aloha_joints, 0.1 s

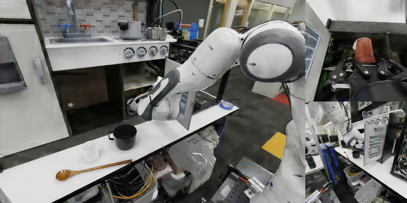R joints 30 27 -15 -124 42 206 -21, 717 55 117, 81 -15 -57, 16 99 -4, 72. Camera 100 539 540, 65 -59 -49, -66 -75 4
[0.523, 0.472, -0.265, -2.166, 0.734, 3.593, -0.362, 0.82]

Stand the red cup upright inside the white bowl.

[0.533, 0.449, -0.284, -2.165, 0.727, 3.579, -0.342, 0.37]
